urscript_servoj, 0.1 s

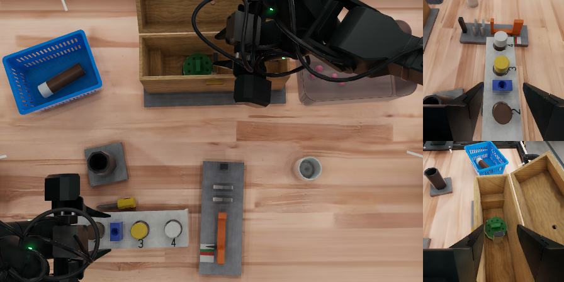R joints -34 107 75 -13 -21 -20, 224 -14 140, 8 73 -68, 100 -8 2, 39. L joints -22 62 33 -21 -15 -18, -66 176 114, 2 -67 -74, -100 -3 0, 49. Camera 2 1 858, 11 0 -99, 0 -100 0
servoj([-0.5891, 1.8674, 1.3058, -0.2298, -0.3715, -0.3561]) # right
rq_move(131) # right
servoj([-0.3852, 1.0763, 0.5814, -0.3725, -0.2701, -0.3115]) # left
rq_move(100) # left

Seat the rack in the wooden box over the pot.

servoj([-0.5568, 1.7638, 1.2186, -0.1583, -0.2302, -0.2018]) # right
rq_move(127) # right
rq_move(97) # left
